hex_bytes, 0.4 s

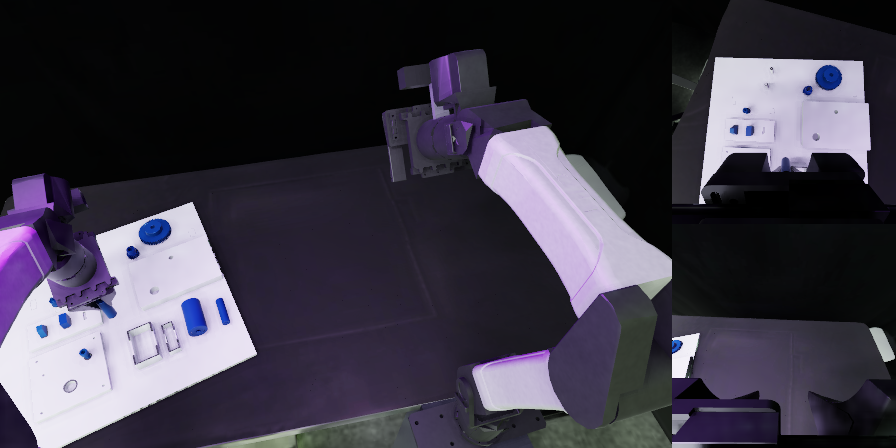R 130 497 517, -19 67 71, 97 1 25, 73. L -366 622 344, -22 91 36, 87 2 50, 13. Camera 719, 0 78 63, 100 0 0

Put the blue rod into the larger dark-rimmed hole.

80080080080080080002D6BF5D677286A8076EFFFF
